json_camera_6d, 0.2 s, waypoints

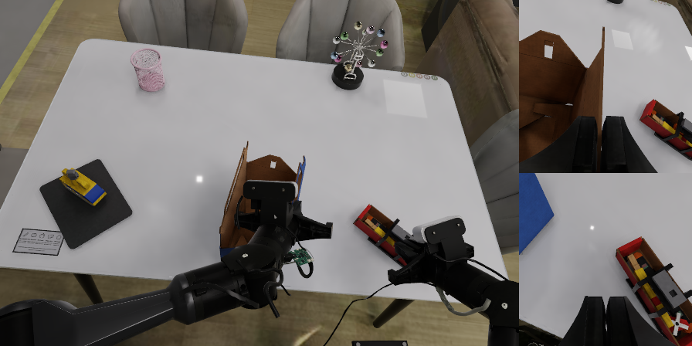R 276 142 658, -28 -19 94, 94 -24 23, 0. L 58 63 631, 31 -31 90, 95 9 -30, 3. Camera 814, 9 -51 -86
{"right": {"position": [0.276, 0.142, 0.658], "rotation": [-0.185, -0.951, -0.247, 0.942, -0.243, 0.230], "gripper": 0.000}, "left": {"position": [0.058, 0.063, 0.631], "rotation": [-0.017, -0.946, -0.323, 0.951, 0.085, -0.299], "gripper": 0.003}}

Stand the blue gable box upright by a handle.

{"right": {"position": [0.275, 0.141, 0.658], "rotation": [-0.185, -0.951, -0.247, 0.942, -0.243, 0.230], "gripper": 0.000}, "left": {"position": [0.063, 0.066, 0.628], "rotation": [0.092, -0.934, -0.346, 0.970, 0.163, -0.181], "gripper": 0.000}}
